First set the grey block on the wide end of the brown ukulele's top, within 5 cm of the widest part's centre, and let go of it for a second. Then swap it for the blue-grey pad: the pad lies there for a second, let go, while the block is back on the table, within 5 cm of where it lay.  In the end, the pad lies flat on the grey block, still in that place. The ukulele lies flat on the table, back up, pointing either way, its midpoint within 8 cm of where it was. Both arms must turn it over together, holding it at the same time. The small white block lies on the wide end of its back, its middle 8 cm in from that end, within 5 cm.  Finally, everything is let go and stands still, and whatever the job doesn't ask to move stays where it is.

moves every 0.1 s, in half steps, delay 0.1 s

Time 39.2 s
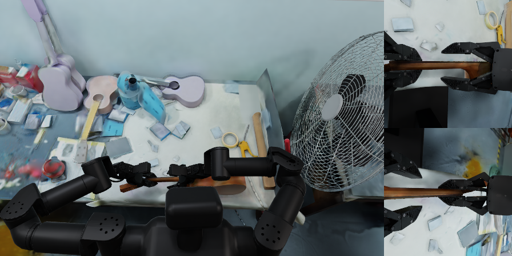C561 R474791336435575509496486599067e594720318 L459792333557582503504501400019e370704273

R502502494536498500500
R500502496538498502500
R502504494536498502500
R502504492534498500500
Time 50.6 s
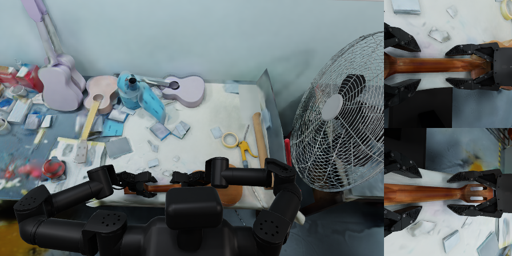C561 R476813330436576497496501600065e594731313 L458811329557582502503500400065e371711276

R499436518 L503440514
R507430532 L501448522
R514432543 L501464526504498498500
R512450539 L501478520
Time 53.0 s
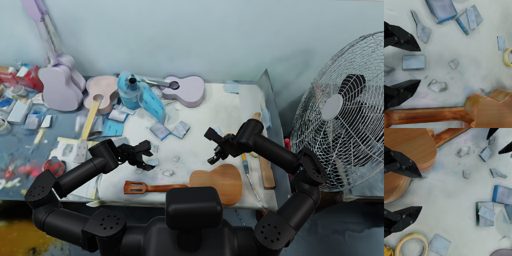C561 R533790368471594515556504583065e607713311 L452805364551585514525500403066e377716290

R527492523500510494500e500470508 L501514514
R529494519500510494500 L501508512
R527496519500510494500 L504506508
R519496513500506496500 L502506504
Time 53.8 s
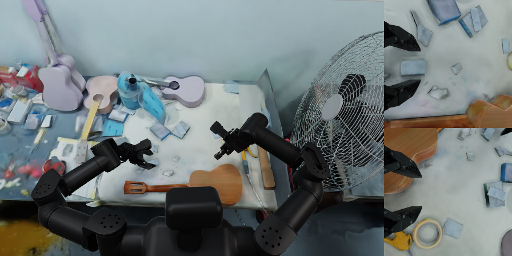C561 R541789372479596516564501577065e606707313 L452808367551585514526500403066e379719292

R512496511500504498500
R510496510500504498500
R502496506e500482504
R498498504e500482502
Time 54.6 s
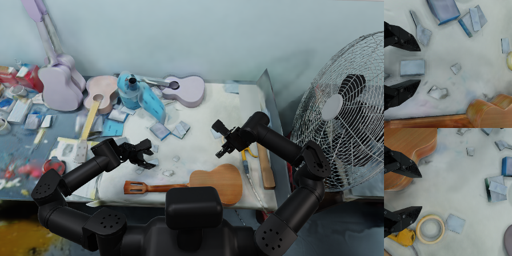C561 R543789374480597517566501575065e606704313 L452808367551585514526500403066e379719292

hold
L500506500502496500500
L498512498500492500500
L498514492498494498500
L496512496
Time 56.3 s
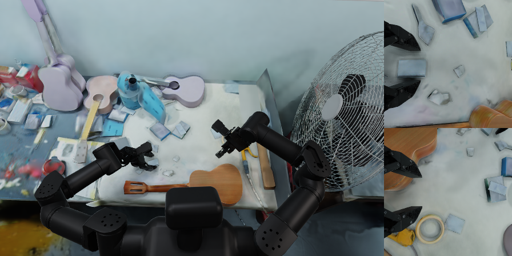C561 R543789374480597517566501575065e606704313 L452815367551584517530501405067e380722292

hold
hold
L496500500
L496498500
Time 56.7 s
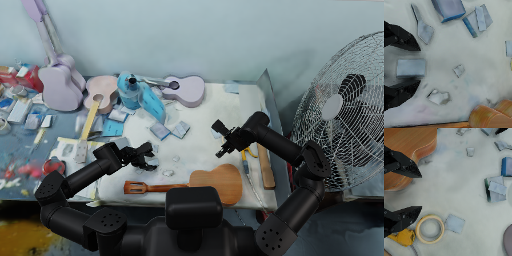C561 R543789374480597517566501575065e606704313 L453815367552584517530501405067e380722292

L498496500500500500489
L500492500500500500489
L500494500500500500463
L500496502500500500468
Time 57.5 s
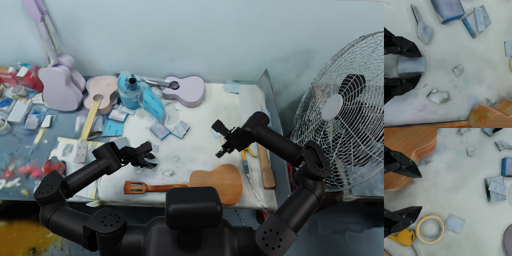C561 R543789374480597517566501575065e606704313 L453814367552584517530501405040e380721291

L502492498
L504482498
L518462495
L530448495
L548448490
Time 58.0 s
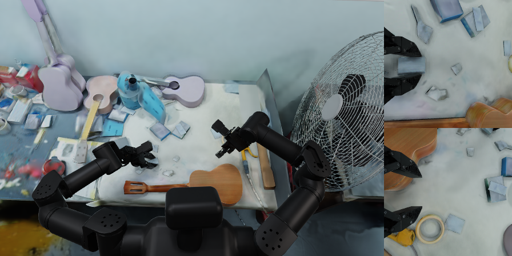C561 R543789374480597517566501575065e606704313 L455809365551584517530501405040e379720292

L557454487
L567458481
L569458481
L567460481
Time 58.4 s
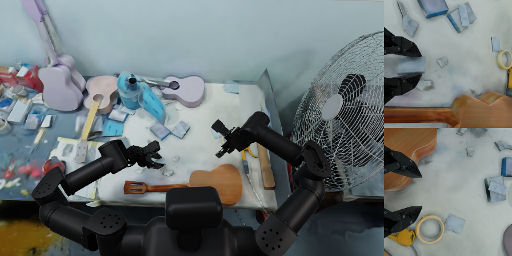C561 R543789374480597517566501575065e606704313 L466801362551584517531501405040e381720294

L567458483
L567458483500502500490
L567458481e529524529
L569460483e533530530
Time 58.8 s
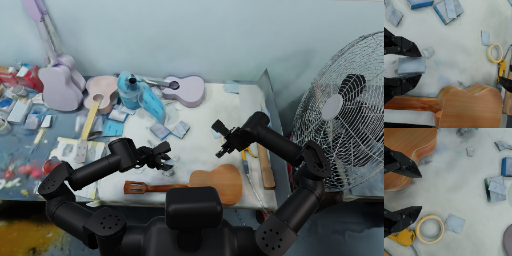C561 R543789374480597517566501575065e606704313 L478794358550585517530501405040e385722300

L569466477
L569474477
L571482477
L573490475
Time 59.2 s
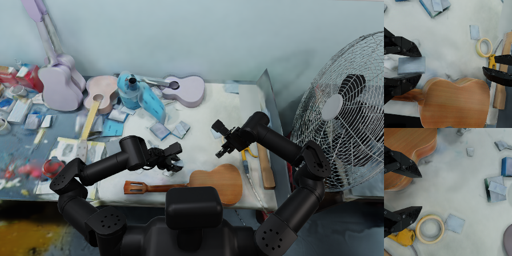C561 R543789374480597517566501575065e606704313 L492790354550585517530501405040e393728306

L573496475
L571498475
L571498475e554516534
L573496475e554506536
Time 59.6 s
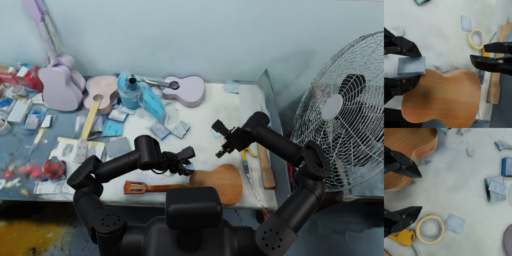C561 R543789374480597517566501575065e606704313 L506790348551585517530501405040e404735312

L569496479
L571496477
L571498475
L571498473e557494531
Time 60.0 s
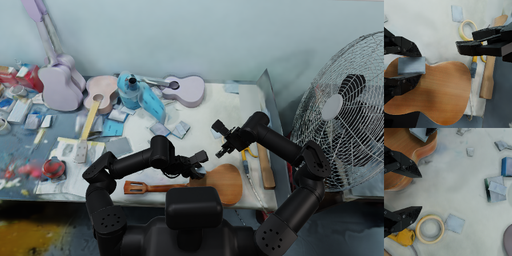C561 R543789374480597517566501575065e606704313 L522789343551584517530501405040e418737318

L571500473496500500490e553482534
L565500479
L571498477
L571498475
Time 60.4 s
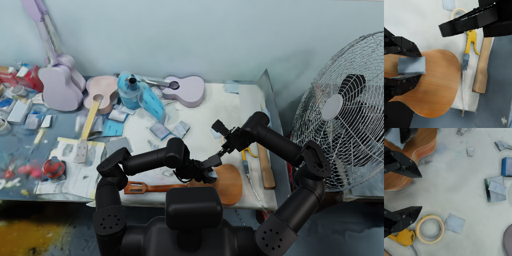C561 R543789374480597517566501575065e606704313 L533790339550585516530500405040e427736323

L565498477e551480522
L543498486e527472521
L528504495
L528510493
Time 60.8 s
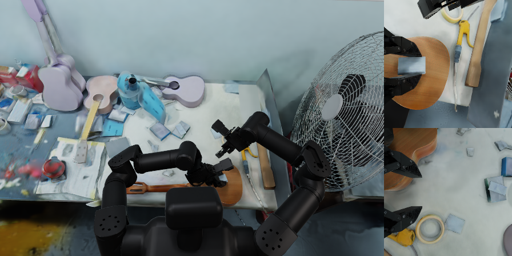C561 R543789374480597517566501575065e606704313 L543790336550585516530500405040e436735325

L531510487
L520508491
L514510495e510492506
L510512498e504490506
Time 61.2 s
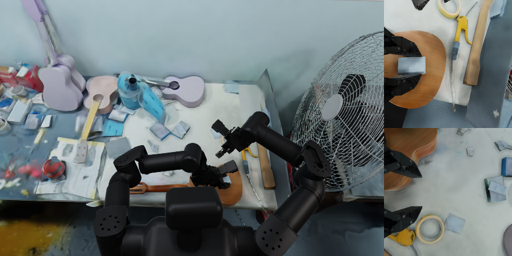C561 R543789374480597517566501575065e606704313 L548792334551585516530500405040e439735325

L506512500
L508510498
L510510496
L506510494
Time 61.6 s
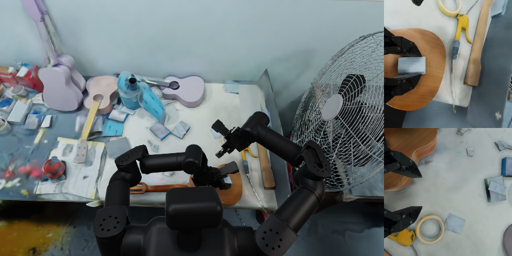C561 R543789374480597517566501575065e606704313 L549795334550585516530501405040e440735326

L504510496
L504506498
hold
hold
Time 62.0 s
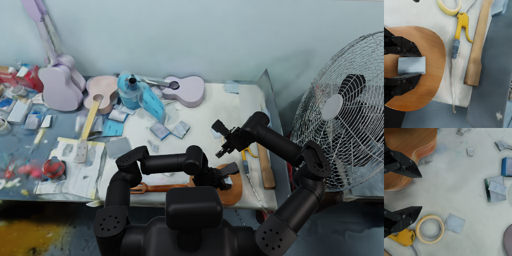C561 R543789374480597517566501575065e606704313 L549796334551585516530500405040e440736325

hold
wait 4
L500504498500500500528
L500504498500500500528
L498496496498500500522
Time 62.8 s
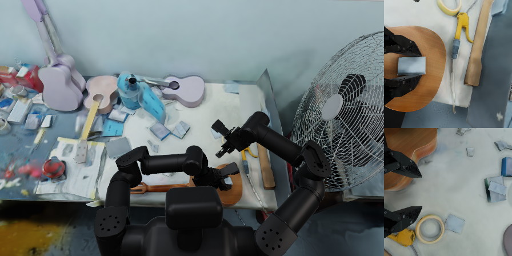C561 R543789374480597517566501575065e606704313 L549796334550585516530500405058e440736325

L496486498500500500509
L490468502
L486454499
L484444501
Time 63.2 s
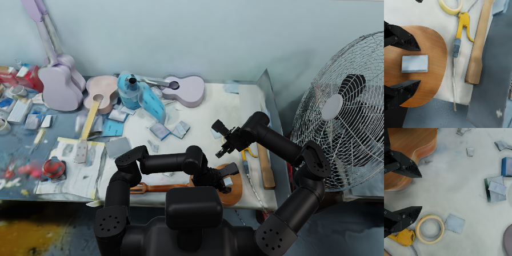C561 R543789374480597517566501575065e606704313 L547792332550585515530500405067e439734326

L484440499e483464517
L484442501e485462517
L484446503
L490462502
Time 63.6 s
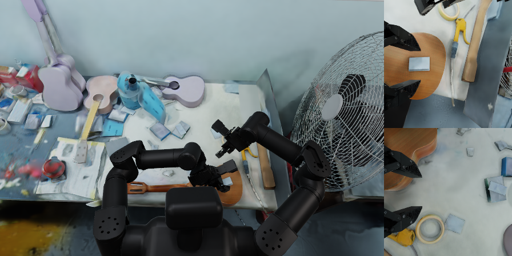C561 R543789374480597517566501575065e606704313 L544781331550585515530500405067e437729329

L494472504
L496486502
L498492504
L500496502
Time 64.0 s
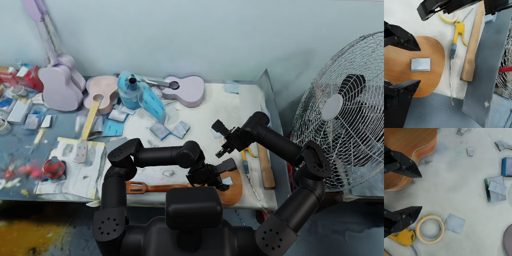C561 R543789374480597517566501575065e606704313 L543778331550585516530500405067e436727329

L500496502
L500496502
L500496502
hold
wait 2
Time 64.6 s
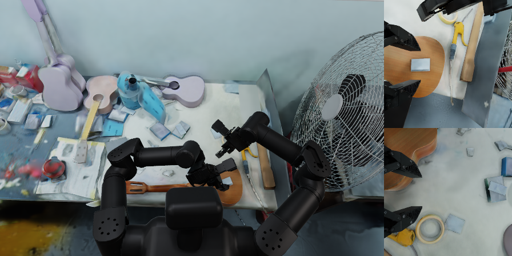C561 R543789374480597517566501575065e606704313 L543778332550585516530500405067e436727329

hold
hold
hold
hold
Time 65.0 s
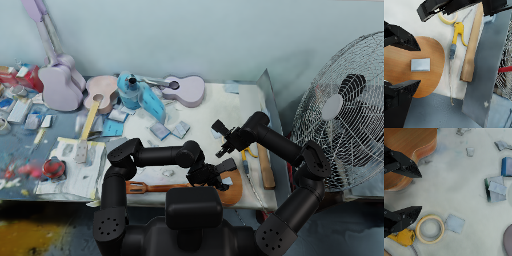C561 R543789374480597517566501575065e606704313 L543778332550585516530500405067e436727329

hold
hold
hold
hold
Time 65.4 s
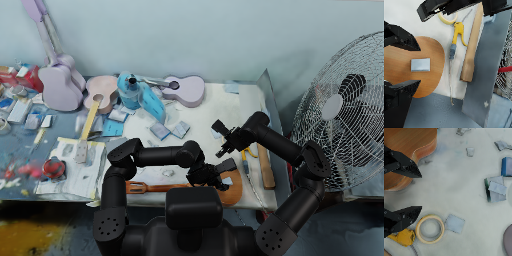C561 R543789374480597517566501575065e606704313 L543778332550585516530500405067e436727329

hold
hold
hold
hold
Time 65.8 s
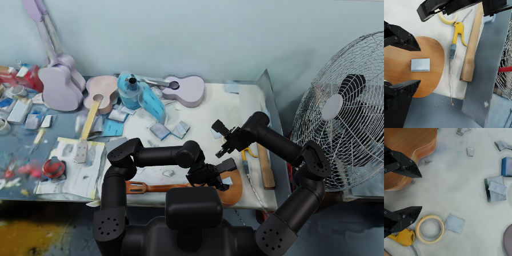C561 R543789374480597517566501575065e606704313 L543778332550585516530500405067e436727329

done
